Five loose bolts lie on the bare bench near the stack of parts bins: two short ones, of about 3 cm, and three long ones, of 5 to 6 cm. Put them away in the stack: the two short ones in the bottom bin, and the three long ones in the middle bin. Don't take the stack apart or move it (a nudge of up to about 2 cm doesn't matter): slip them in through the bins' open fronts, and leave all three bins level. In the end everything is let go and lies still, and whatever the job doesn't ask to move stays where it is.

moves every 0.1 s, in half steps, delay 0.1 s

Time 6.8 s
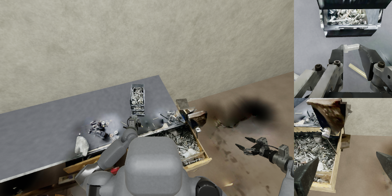C552 R645733349457557571586501551089e627705222 L479777414508561579600499491024e408755297

L505490538
L505492519
L502492509e494490511
L501492504e493490507
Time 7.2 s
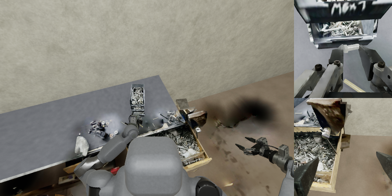C552 R645733349457557571586501551089e627705222 L481777419510561578599500488024e406751304

L497490506
L499490504
L499492504
L499492504
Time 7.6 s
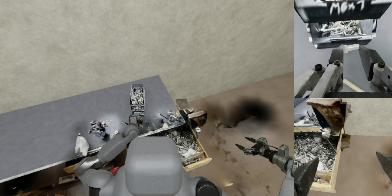C552 R645733349457557571586501551089e627705222 L481777419510561578599500488024e405750305

L500494502
L500496502
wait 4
L499498516502502500490
L498496534
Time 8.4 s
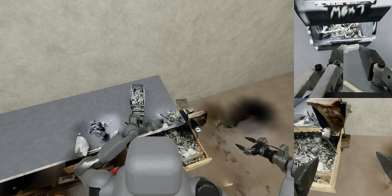C552 R645733349457557571586501551089e627705222 L482776420510560579599500487024e405749306

L493502539e487470536
L495506536e484466540
L493510525
L497518518
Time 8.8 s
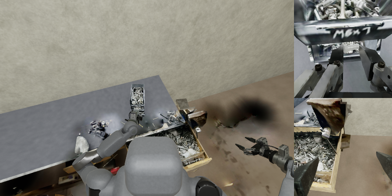C552 R645733349457557571586501551089e627705222 L481775427510559580599500487024e403745312

L499516508500500500514e484472519
L500510502500498500509e477466524
L496504501499500504507
L500504500
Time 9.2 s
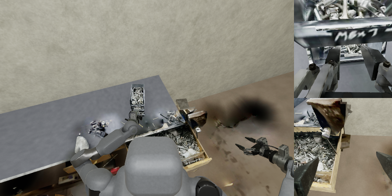C552 R645733349457557571586501551089e627705222 L481777429510559580599500488031e401741315

L496506499
L498508498
L498506498
L498504498
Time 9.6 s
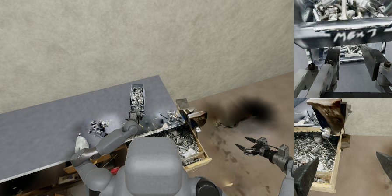C552 R645733349457557571586501551089e627705222 L481777429510559580599500487032e401740315

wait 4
L501494484
L502488470500498498500
L506488444503506496500
L505492428503514496500e443464467
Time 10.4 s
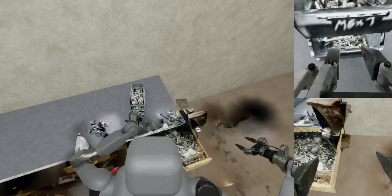C552 R645733349457557571586501551089e627705222 L481777424510560580599500487032e398739313

L502502423505536497540e408428448
L505504428509556498540
L488512433511558498535
L494518432509558498517
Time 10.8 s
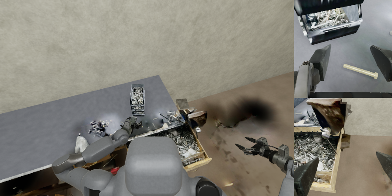C552 R645733349457557571586501551089e627705222 L481777410535555576591499458065e382726302

L492524454504538499507
L494526479502518500500
L501514492502506500500
L500504498
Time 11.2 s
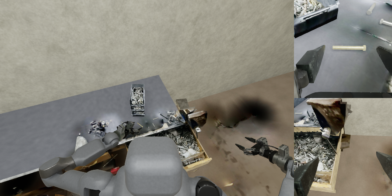C552 R645733349457557571586501551089e627705222 L481781401553553566578500437077e374717295

L502496502
L504496501
L504496501
L504496501
L504496501
L502496500
hold
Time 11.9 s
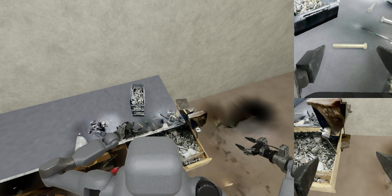C552 R645733349457557571586501551089e627705222 L481782401553553567578500438077e374717295

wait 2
L505510507500502500500
L511518516
L511526518
L509528516498502500500
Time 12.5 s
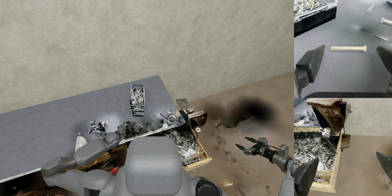C552 R645733349457557571586501551089e627705222 L483783403554552566577500437077e376719296

L506524511
L502518513
L501512506500498502460
L500508502500500500460
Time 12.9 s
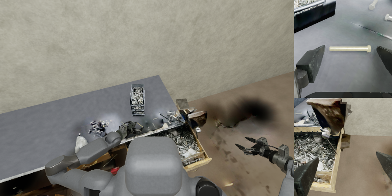C552 R645733349457557571586501551089e627705222 L484787405555552565577500436073e378722299

L498506500500500500460
L496506501500500502460
L498506500500500502460
L498506500498500500460
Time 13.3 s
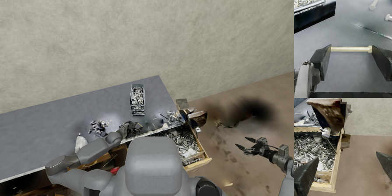C552 R645733349457557571586501551089e627705222 L485787405555552566577500436059e378722299

L498506500
L496504499
L496504499
L498504500
L498504500
L496482501498492502490
L495460503498484502490
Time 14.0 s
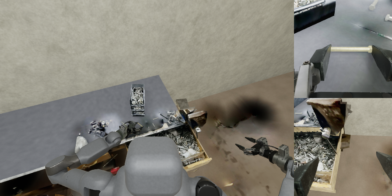C552 R645733349457557571586501551089e627705222 L484787405554553566578499437059e378722299

L497428514498466502490
L500404524498450502490
L511396527498448500490
L506402532498446500490
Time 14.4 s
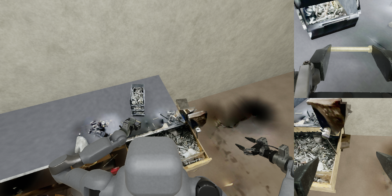C552 R645733349457557571586501551089e627705222 L480777409529558576593500464059e383727303

L500408545498450500490
L499414551498456498490
L495440546502472498490e546492572
L499466536502488498490e508464552
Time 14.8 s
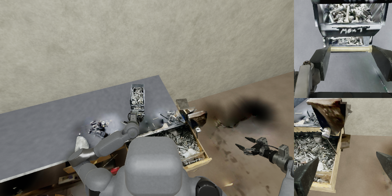C552 R645733349457557571586501551089e627705222 L479762417502561579600500497059e399738316

L494486521
L498490510
L502494500
L502494500
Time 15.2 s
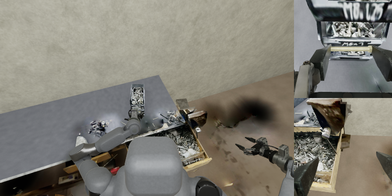C552 R645733349457557571586501551089e627705222 L479759420499561579600501501059e400734322

L502494500
L502494500
L502494500
L502494500
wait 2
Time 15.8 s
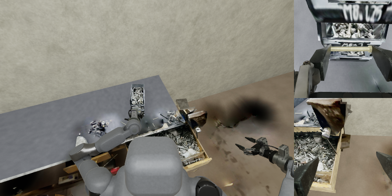C552 R645733349457557571586501551089e627705222 L479759420499560580600500501059e400734322

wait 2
L501498516
L502496531502502500490
L499500536e496472522
L496506534e494466523
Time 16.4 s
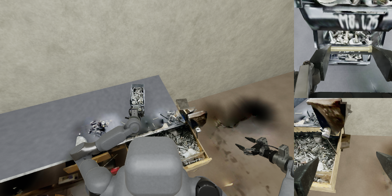C552 R645733349457557571586501551089e627705222 L480758424501560580600500500059e401733324

L493510525
L495516517
L496512509500500500514
L497508504500500500509e490476510
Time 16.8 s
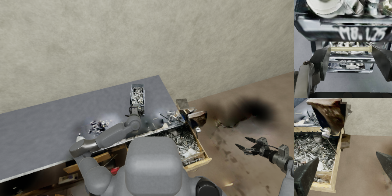C552 R645733349457557571586501551089e627705222 L480759428500559580600500500059e400729327

L496506501500500502507e490476510
L496502501
L498504500
L496506499
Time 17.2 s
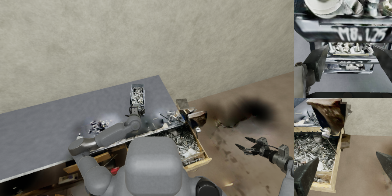C552 R645733349457557571586501551089e627705222 L480759429500559581600500499067e399727328

L498504502
hold
hold
hold
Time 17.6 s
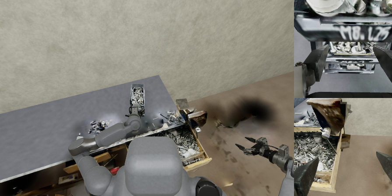C552 R645733349457557571586501551089e627705222 L479760429500559580600501500067e399727328

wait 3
L500492488498498498500
L499486473
L501486453500500498510
L498496436500502498510
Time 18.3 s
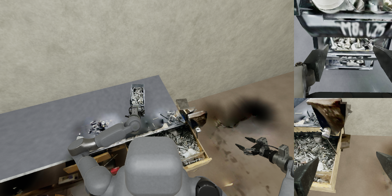C552 R645733349457557571586501551089e627705222 L479759425499560580600500501068e397726326

L471518427502514498507e425474431
L441534424504526499500e387448387
L411552432504536501500
L411558443504544499500
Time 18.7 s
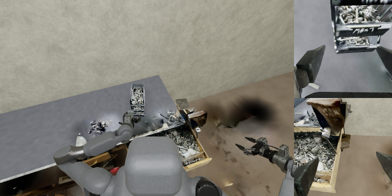C552 R645733349457557571586501551089e627705222 L471762413512557581599499486076e383719311

L398562457504540499500
L397568464504536501500
L412566480504524503500
L428564491502516502500
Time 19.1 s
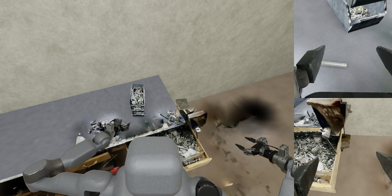C552 R645733349457557571586501551089e627705222 L454773404537553577590499457076e368701287

L464544499500508500500
L476532508
L499512506e502516498
L502506500e501512496
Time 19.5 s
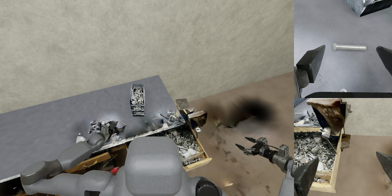C552 R645733349457557571586501551089e627705222 L447781404540553575588500453076e367699284

hold
hold
hold
L504510509500502500500
L507522516
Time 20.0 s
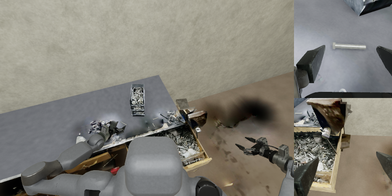C552 R645733349457557571586501551089e627705222 L447782405541553575588500452076e367701284

L507526518
L507526516
L506522511
L504518511
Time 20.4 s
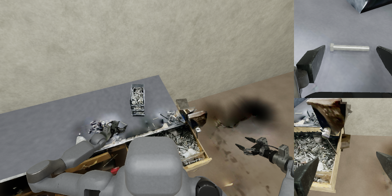C552 R645733349457557571586501551089e627705222 L449786408541553574588499452076e369705287

L501510506502500500460
L500506502502502500460
L498504498500500500460
L498506498498500502460
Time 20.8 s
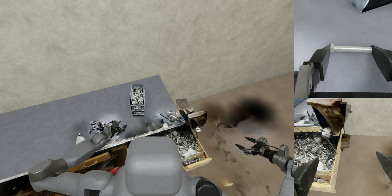C552 R645733349457557571586501551089e627705222 L450787409542552575587500451059e369707289

L500506498498500502460
L501506496498500500460
L501506496
L501506496
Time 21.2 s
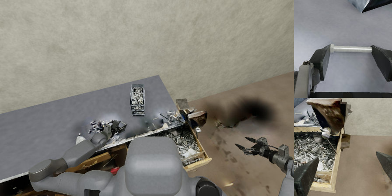C552 R645733349457557571586501551089e627705222 L450787410541552575587500451059e369707289

L501504496
L501504496
L500504498
L500486498500498500490
L502468498500496500490
L524436504500484500490
L543402518504474501490
L585388524507468497490
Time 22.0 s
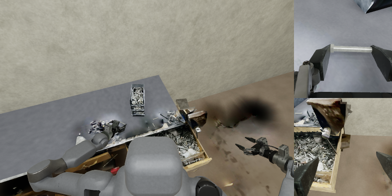C552 R645733349457557571586501551089e627705222 L450783409532555577592500461059e370708290

L601396525507462497490
L613408525505464497490e586624593
L608414530505466497490e615626603
L585432534505474495490
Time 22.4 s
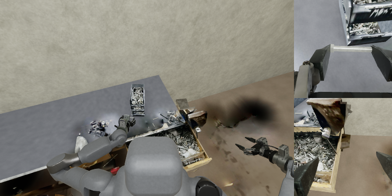C552 R645733349457557571586501551089e627705222 L467767413509555583599502488059e382724304

L564446536505482495490
L526464537504488499490
L513476531504496499490
L496484520
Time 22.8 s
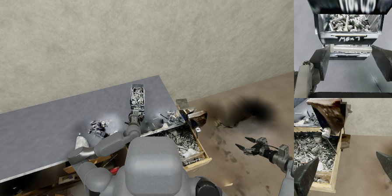C552 R645733349457557571586501551089e627705222 L480760418501554584600500499059e398736318

L498486512e500490510
L497486507e498490510
L495486507
L495488507
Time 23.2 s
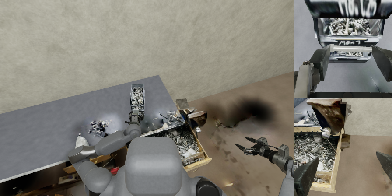C552 R645733349457557571586501551089e627705222 L480760419501554584600501499059e398735319

L495488507
L495490505
L497492504
L500494502
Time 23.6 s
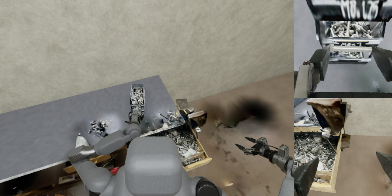C552 R645733349457557571586501551089e627705222 L479759420500553585600500500059e398735319

hold
hold
hold
L501498516
L502496535500498500490
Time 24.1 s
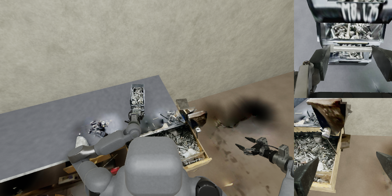C552 R645733349457557571586501551089e627705222 L479758421500553585600500500059e398734319

L499502540
L500506535
L497512526
L498514520e498486512
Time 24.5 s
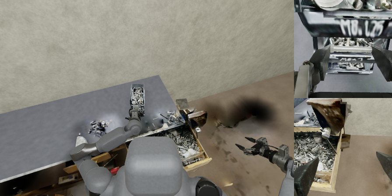C552 R645733349457557571586501551089e627705222 L479758427499552585600500501059e400734322

L498512510500500500514e494484509
L498508502500500502509
L500506500498500502507
L500506500
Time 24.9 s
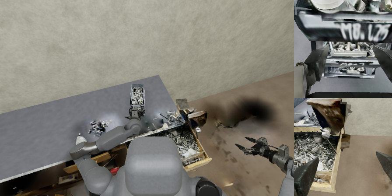C552 R645733349457557571586501551089e627705222 L479759429499552585600500501067e400732324

L500504500
L500506500
L500504500
hold
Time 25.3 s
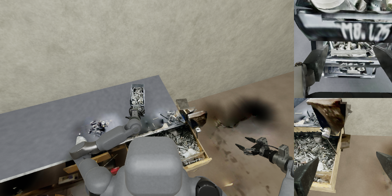C552 R645733349457557571586501551089e627705222 L479760429499553585600500501067e400732324

hold
hold
R482506507500500500460 L501494484500502498500
R463512513500500500460 L500488469
R427524523500498500460 L494488444502502500521
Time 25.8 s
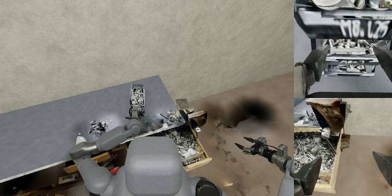C552 R643734350458557571586501551070e626705221 L479760428500553585600500500067e398732323

R400532532502498500470e488494479 L491492427502502498521
R379536536502498502483e487492481 L455492414505506497515
R374546533498498502492 L419488412507510497505
R371544535 L396482415509514498500
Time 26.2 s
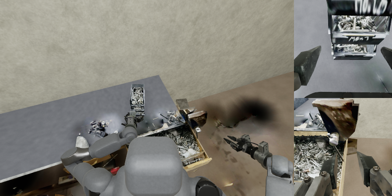C552 R625740357459556572587500550032e624706219 L472758413503551586600499497087e388727311

R371538539 L397476418511518496500e390374339
R371538539e514494515 L391474419513516496500e411334337
R369538538502496500500e524484523 L393476417513516496500
R367544534 L393476417513518498500
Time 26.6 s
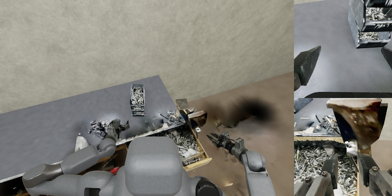C552 R602748366459555573587500549031e625708221 L450753398515542589599496485088e368698281

R365542534500496502500 L391480417510518500500
R367538538 L390480414510516500500
R367540536502496502500e556478592 L386480416508514500500
R367540536e567460618 L386482414506512499500e553380469
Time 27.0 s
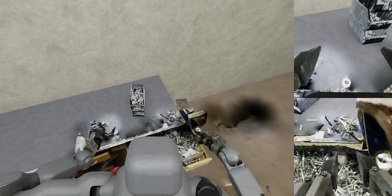C552 R581756374460555573588500548031e631708229 L432747383528533590596495472088e369658265

R366546530498494502500 L386478416508510501500
R369544535500494500500 L388476414506508501500
R373546535500494498500 L390470416506506501500e534498384
R376550544e450676584 L403468431506502501500
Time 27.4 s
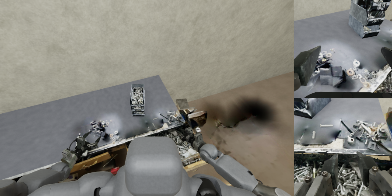C552 R554764382458554573587501549031e641704259 L410741363539528588592495461088e379640253

R351546558e414720581 L417472442506500501500
R330536562505496505500e398698597 L449482460e519512444
R343526554505494507500 L464490475e513518450
R394532543 L486492489
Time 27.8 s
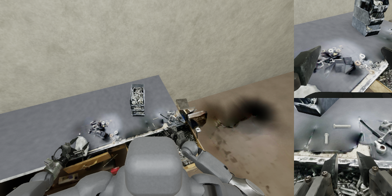C552 R530774391459554574587499549031e629734273 L396736352540525588592496460088e384641239

R420534538 L493496497
R450526527e472520550 Le504526466
R470518517e494496542 Le506534456
R490508510 L498492502
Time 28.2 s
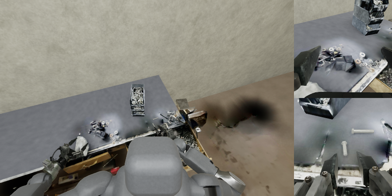C552 R516780398458553573587500550031e618745284 L395736351539525588592496460088e385644233

R499504504
hold
hold
hold
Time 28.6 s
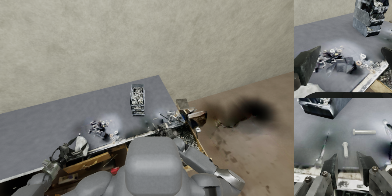C552 R515781399458553573586499550031e618745286 L395735351539525589592496460088e385646231

hold
hold
hold
hold
